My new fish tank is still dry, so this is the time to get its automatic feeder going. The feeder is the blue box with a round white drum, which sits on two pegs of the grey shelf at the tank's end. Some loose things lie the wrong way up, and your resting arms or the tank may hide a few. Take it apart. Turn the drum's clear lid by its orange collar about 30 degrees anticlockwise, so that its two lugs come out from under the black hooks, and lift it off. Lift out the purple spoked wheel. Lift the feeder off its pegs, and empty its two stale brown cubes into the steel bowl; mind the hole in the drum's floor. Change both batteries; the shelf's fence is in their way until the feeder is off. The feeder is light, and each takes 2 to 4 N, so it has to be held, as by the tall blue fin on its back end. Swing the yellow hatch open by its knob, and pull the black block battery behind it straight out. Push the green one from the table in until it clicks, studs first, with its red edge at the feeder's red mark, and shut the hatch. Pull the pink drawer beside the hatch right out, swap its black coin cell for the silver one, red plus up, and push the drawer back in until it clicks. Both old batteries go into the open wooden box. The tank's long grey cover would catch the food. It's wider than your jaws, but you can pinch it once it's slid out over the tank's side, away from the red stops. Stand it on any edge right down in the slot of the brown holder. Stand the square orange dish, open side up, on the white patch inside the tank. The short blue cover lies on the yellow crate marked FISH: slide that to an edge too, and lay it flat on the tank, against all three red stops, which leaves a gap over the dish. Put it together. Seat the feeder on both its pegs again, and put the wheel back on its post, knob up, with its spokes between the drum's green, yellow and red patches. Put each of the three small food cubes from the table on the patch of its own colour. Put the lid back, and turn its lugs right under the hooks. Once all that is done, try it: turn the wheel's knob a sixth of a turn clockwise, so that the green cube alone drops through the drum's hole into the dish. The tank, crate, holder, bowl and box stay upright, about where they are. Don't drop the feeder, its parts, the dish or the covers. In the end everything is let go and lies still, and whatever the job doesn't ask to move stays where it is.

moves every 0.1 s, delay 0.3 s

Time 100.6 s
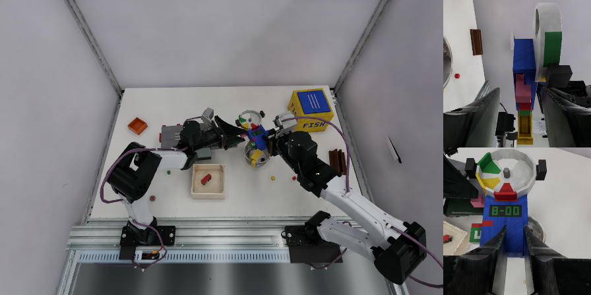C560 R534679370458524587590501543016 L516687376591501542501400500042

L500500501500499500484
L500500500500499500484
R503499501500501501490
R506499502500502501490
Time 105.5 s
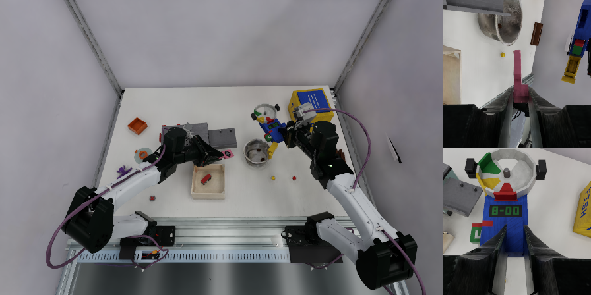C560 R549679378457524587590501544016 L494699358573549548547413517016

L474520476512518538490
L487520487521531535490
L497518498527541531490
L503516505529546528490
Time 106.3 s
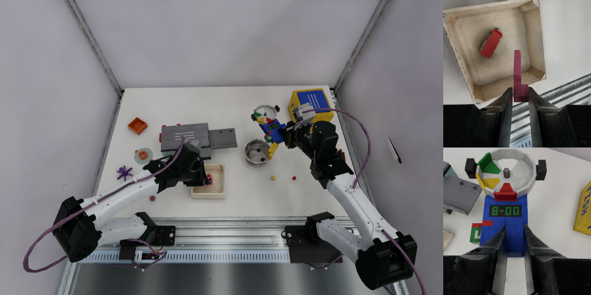C560 R549680377457525587590501544016 L481715340542581541591464478016

L507513506531551527490
L507512505530550526490
L507509504529550525490
L507507503526543522490
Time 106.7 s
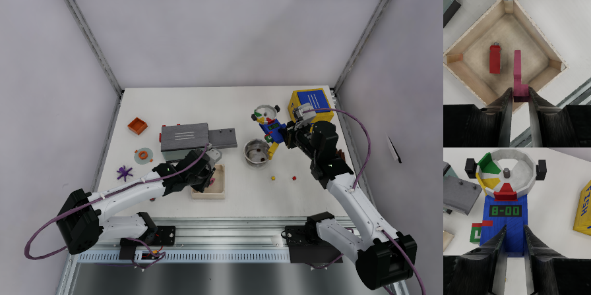C560 R549680377457525587590501544016 L483720340542580542568502427016

L507505503522537519490
L507504503517528514490
L506504503513521510490
L505504502509515507490
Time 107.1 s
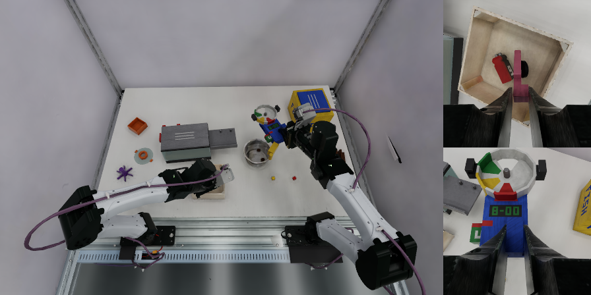C560 R549680377457525587590501544016 L483722339543581541531530410017

L506504500507511505490
L506503500504507503490
L507502500503504501490
L506502501
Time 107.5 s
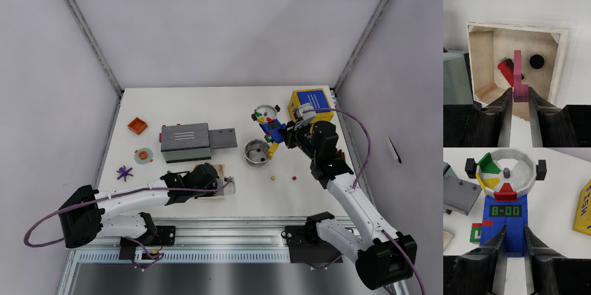C560 R549680377457525587590501544016 L482723339542580542507543410016

L506503501
L506503500
L505503500
L503502499
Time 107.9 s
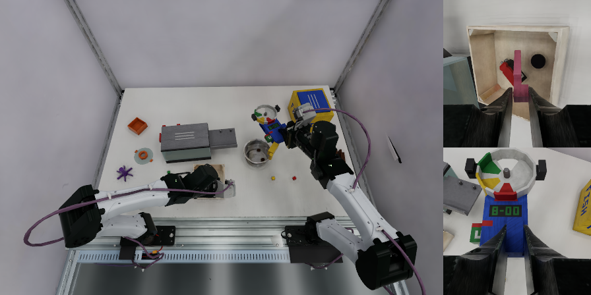C560 R549680377457525587590501544016 L483723339542580542502546411017

hold
hold
hold
hold
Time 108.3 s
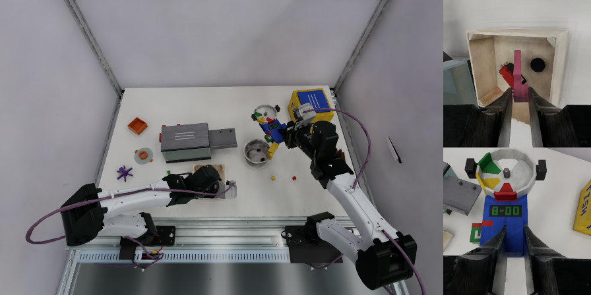C560 R549680377457525587590501544016 L484724339543580542502546411017

hold
L498498498492489495490
L496496496485478490490
L495488496476463482490
L496480497470452476490
L499469499468445471490
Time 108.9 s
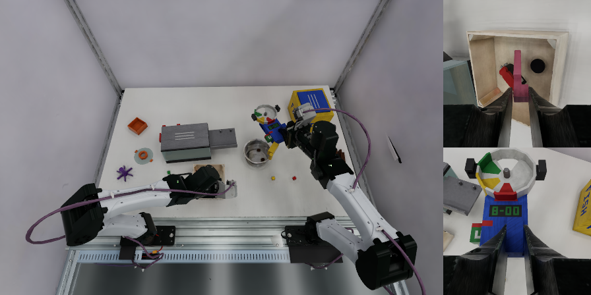C560 R549680377457525587590501544016 L484724339543580542505545411016

L501464498467443469490
L500459498468442467490
L499456500470441466490
L497449508481445465490
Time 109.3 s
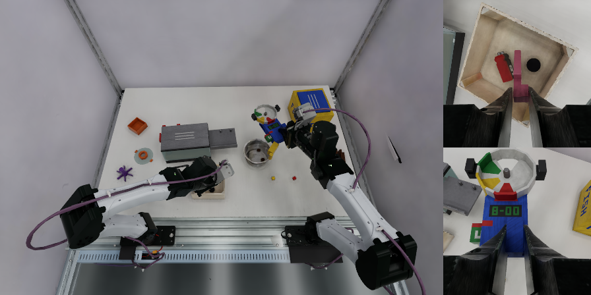C560 R549679377457525587590501544016 L483720340540581542550519415016

L497443515491448465490
L497438523502452464490
L496433531510454463490
L495440538514455461490
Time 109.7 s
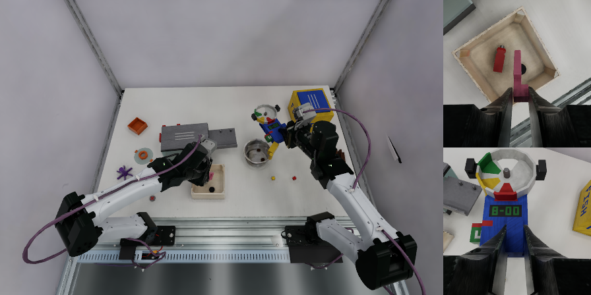C560 R549679377457525587590501544016 L482709343541578547587482453016

L495447543516457458490
L492462544516458457490
L489472544515460456490
L487472545517460454490
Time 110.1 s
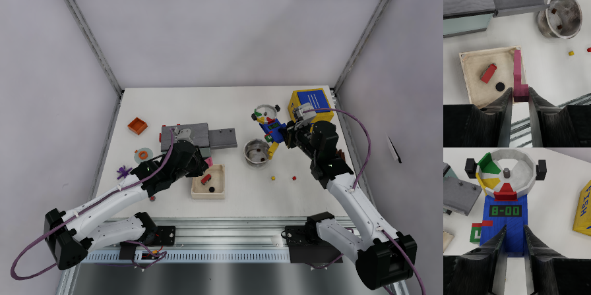C560 R549679377457525587590501544016 L481694350540560569588455488017

L485468545518460452490
L485467542520462451490
L486469539520464450490
L487479532518468452490
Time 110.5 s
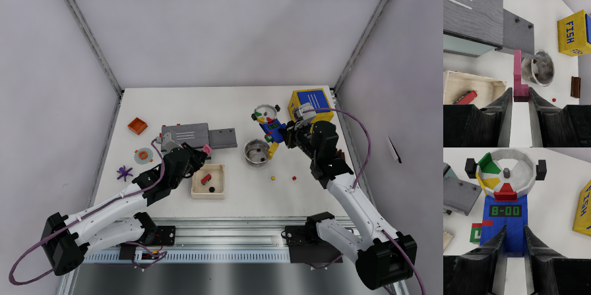C560 R549679377457525587590501544016 L479693360528539588569428510017

L488483527518471453490
L491487521517476458490
L492492517516479462490
L494497512512485471490
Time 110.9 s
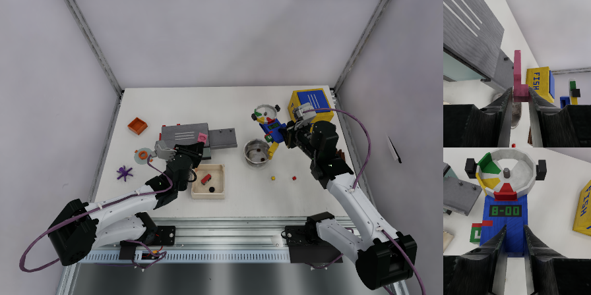C560 R549679377457525587590501544016 L475693370507519598533407516017

L495502508509490479490
L496502504506494486490
L497504502504497491490
L498504501502498495490
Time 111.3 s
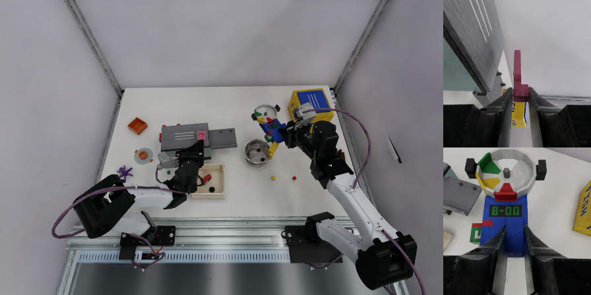C560 R549679377457525587590501544016 L474699375493510599506401511017

L499505501
L499503501
hold
hold
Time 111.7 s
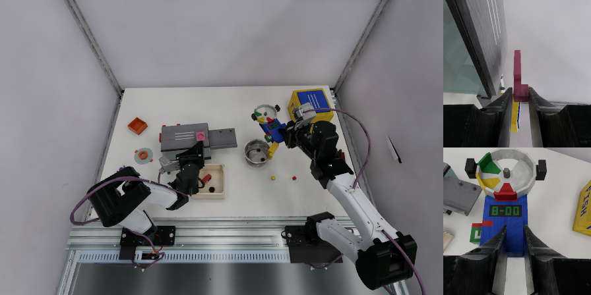C560 R549679377457525587590501544016 L473702375491508599499400508017

L500498500
L500499500
hold
hold
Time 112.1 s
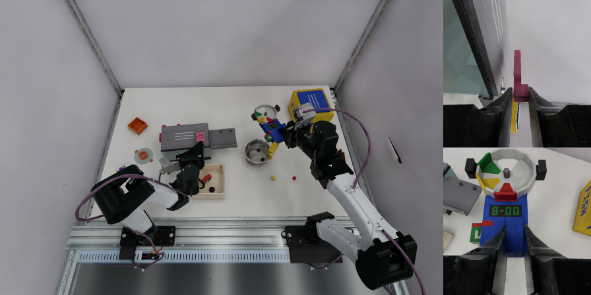C560 R549679377457525587590501544016 L473702375490508599498400507017

hold
L501503499
L501507498501499500490
L502509498
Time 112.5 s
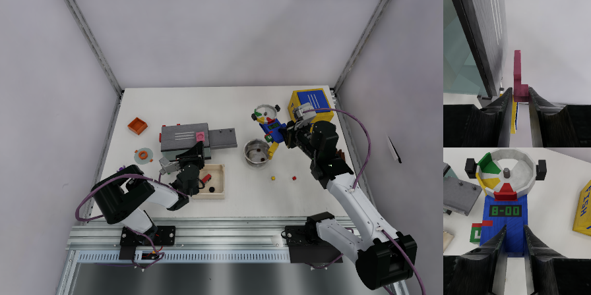C560 R549679377457525587590501544016 L473702375490507599497400507017

L501510498501500501490
L500506499
hold
L500502499500500500490
L500503499
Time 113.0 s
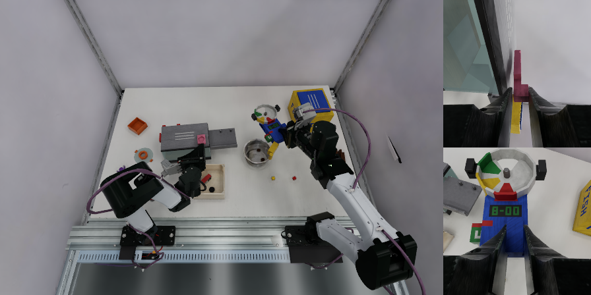C560 R549679377457525587590501544016 L474706375490508599498400508017

L500504499499500502490
L499504500
L499503500
L499502500
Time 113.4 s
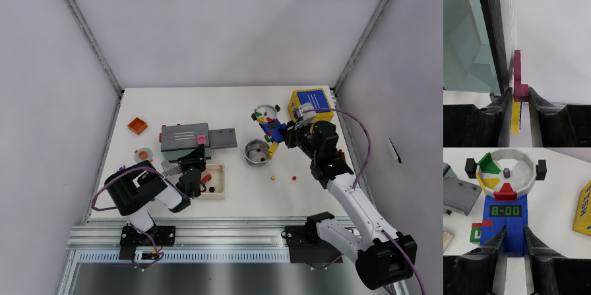C560 R549679377457525587590501544016 L474707375490507599497400507017

L499502500
L499503500
L499502500
L499502500
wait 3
L499501500500500501536
L500501500500500501536
L500501500500500501532
hold
hold
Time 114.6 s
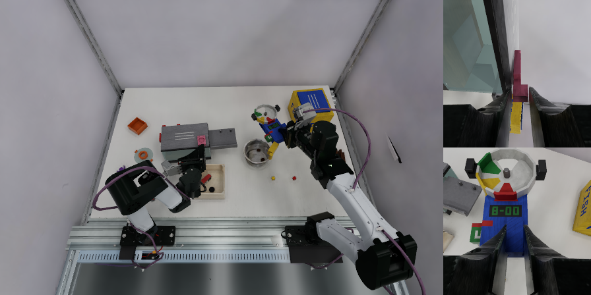C560 R549679377457525587590501544016 L474707374490508599498400508034

hold
hold
L499501491499499501500
L497504481498497503500
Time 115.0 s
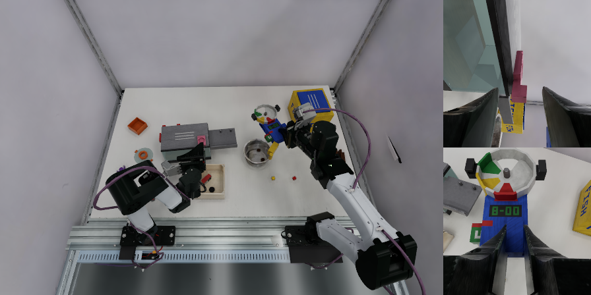C560 R549679377457525587590501544016 L474708374490508599500400508051

L497501472497498505500
L496495468496498506500
L488491473493498509500
L481494478489498513500
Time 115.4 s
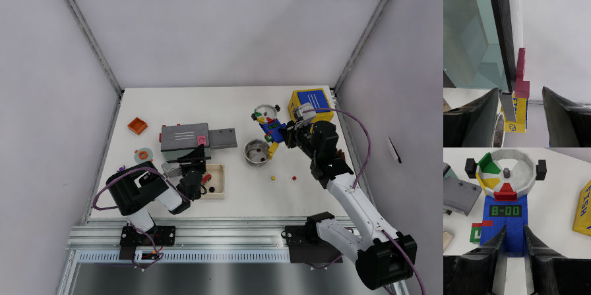C560 R549679377457525587590501544016 L474709371490509599502400509051

L469510485484497520500
L463523489479497526500
L458532490475497529500
L454534489471498529500
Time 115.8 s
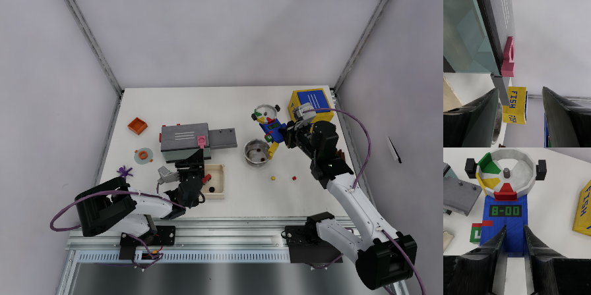C560 R549679377457525587590501544016 L472702363490512599507401513051

L451536483467498526500
L449537478464498525500
L446541470459498522500
L443542463455497520500
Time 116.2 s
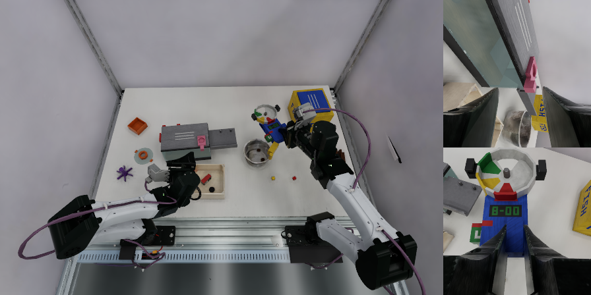C560 R549679377457525587590501544016 L462707362483527595526408531051

L444539455452496515500
L448536449451496512500
L454532444450496507494
L458528441450495504494
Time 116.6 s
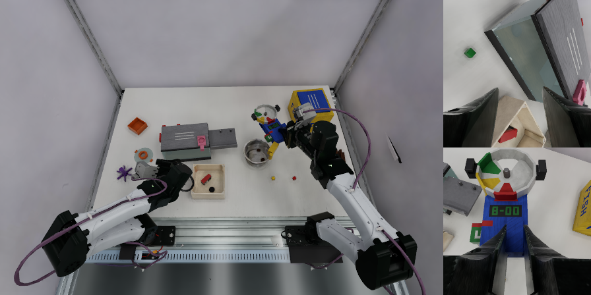C560 R549679377457525587590501544016 L446716357470553579538430561051

L465522444453494499494
L471516448457493496500
L480516461468495496500
L487516474478497497500
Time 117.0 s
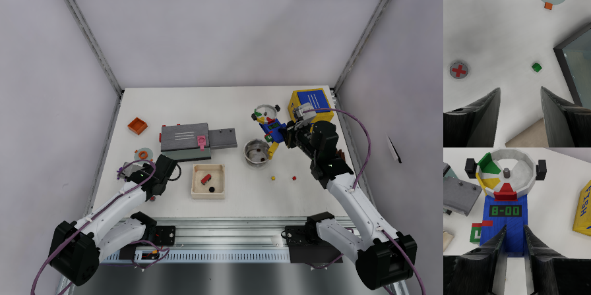C560 R549679377457525587590501544016 L431725346460579547533464587046

L495513484488500498500
L497513489493500499500
L497512490495500499500
L497511490495499500500
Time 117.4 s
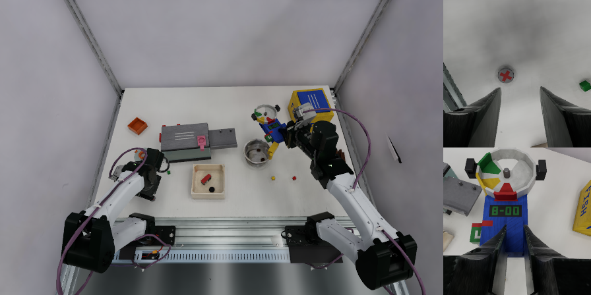C560 R549679377457525587590501544016 L423731337460590519525491596045

L498507491496499500500
L499504492497499500500
L499502492
L499502492
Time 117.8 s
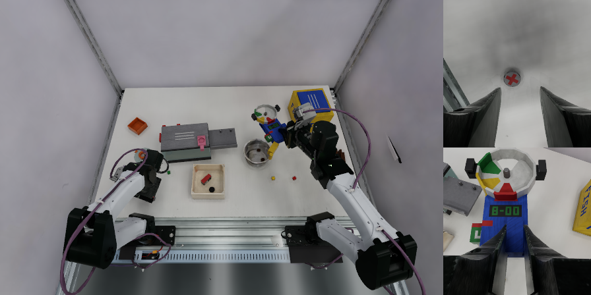C560 R549679378457525587590501544016 L423734335460590515526495596045

L499502492
L499502492
L499501493
L499500496
L499500496
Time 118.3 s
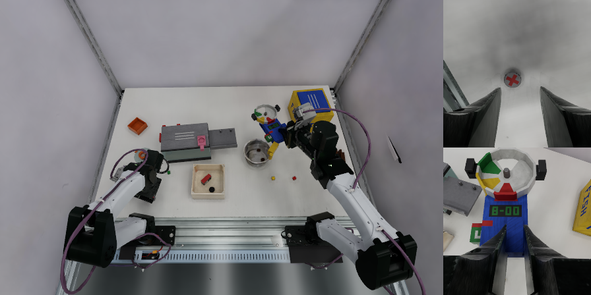C560 R549679378457525587590501544016 L423735335460591515526496596045

L499499496
L499499496
L499500497
L499500498
hold
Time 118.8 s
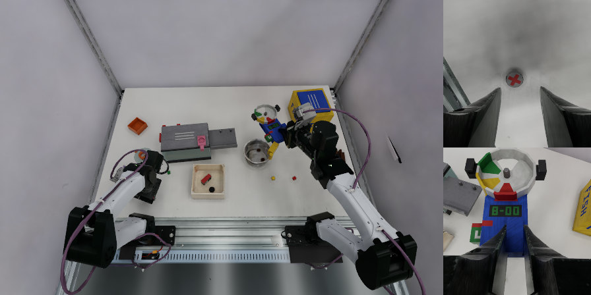C560 R549679378457525587590501544016 L423735334461591514526496596045

hold
hold
hold
L499505502
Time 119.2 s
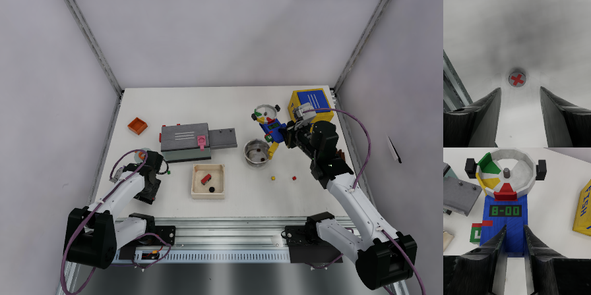C560 R549679378457525587590501544016 L423735334460591513526497597045

L499509503501500500500
L498512504502500500500
L499512505
L499510507503501499500
L499508507503502500500
L499508506502502500500
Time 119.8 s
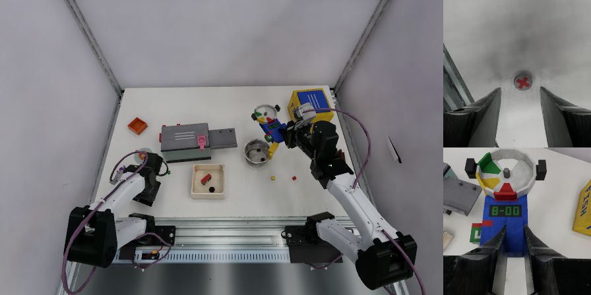C560 R549679378457525587590501544016 L422738332460591511525499597045

L499508504501502500500
L500505504
L500503505
L501502506
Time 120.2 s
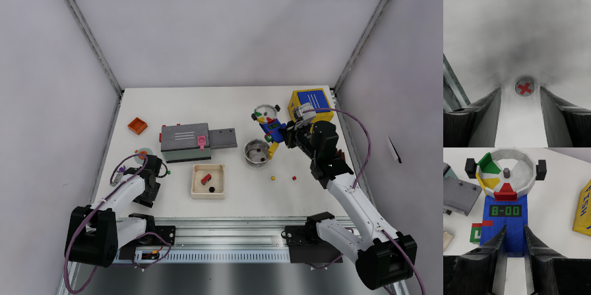C560 R549679378457525587590501544016 L421740332460591512524498597045

L501502506
L501502506
L501502506
L501502506
L501502506
L501502506
L501502506
L501502506
L501502506
L501502506
L501502506501502500460
L501502506501502500460
L501502506502501500468
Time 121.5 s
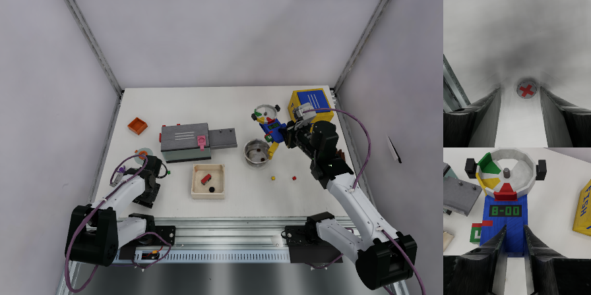C560 R549679378457525587590501544016 L421741331460591511524499597045

L501501507502500500478
L501501507502500500478
L501501506502500500478
L501501507
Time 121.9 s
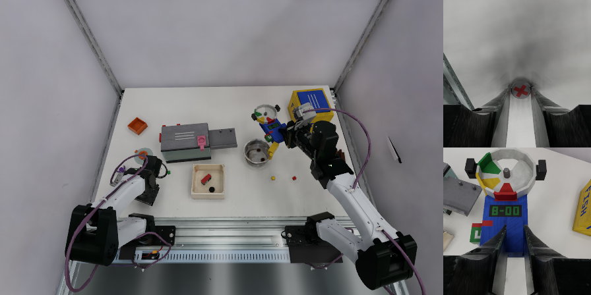C560 R549679378457525587590501544016 L421741331460591511525500597023

L501501507
L501502506
L501501507
L501501507
L501501506
L501501507
L501501507
L501501506
L501501507
L501501507
L501501506
L501501507
L501492502500501500490
L500483496498501500490
L505471502498506498490
L511459509499510496490
L524449525498523493490
L535445534496534491490
L544445540494545490490
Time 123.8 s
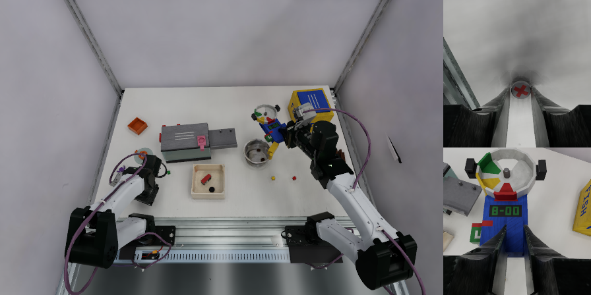C560 R549679378457525587590501544016 L421737331461591510526500596023

L547446542494550491490
L549450542496553493490
L550453542498554494490
L551458542500555496490
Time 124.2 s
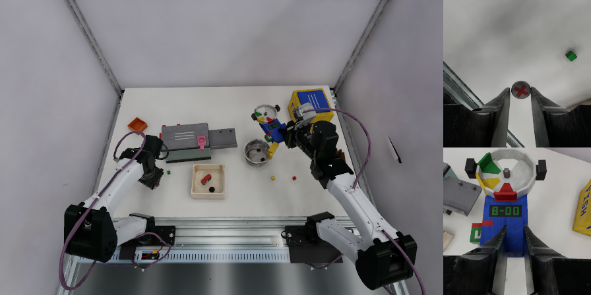C560 R549679378457525587590501544016 L431721343473594520552497585023

L551462542502554497490
L552467543505555499490
L553470543507555499490
L554475544510554501490
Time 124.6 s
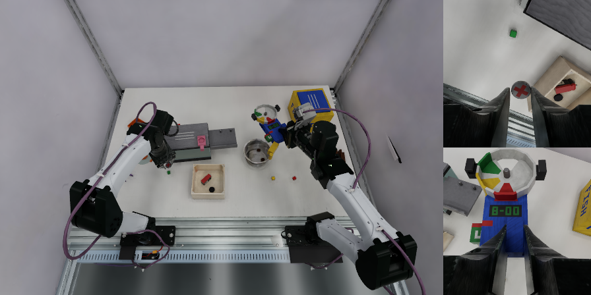C560 R549679378457525587590501544016 L445708358490596527586494551023

L556478546512554501490
L557482546514551501490
L558484548516549501490
L547493539515538500490
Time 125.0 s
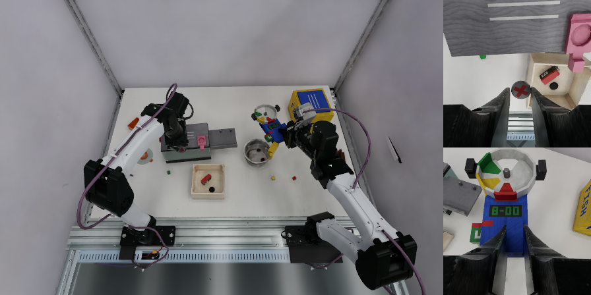C560 R549679378457525587590501544016 L459701370504595532600495504023

L537500531514528499490
L524504520510517497490
L517506515508511497490
L513508509505507497490
